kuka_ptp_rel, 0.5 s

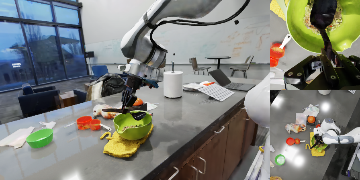R joints -36 -2 43 -132 36 134 -89, 525 139 156, 10 41 -91, -95 32 4, 19. Camera 27 482 412, 74 -62 -26, -65 -75 -7

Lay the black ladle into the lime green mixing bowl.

PTP_REL {A1 -0.02, A2 5.78, A3 1.52, A4 -2.30, A5 0.96, A6 7.40, A7 -2.86}
GRIP(0.0)
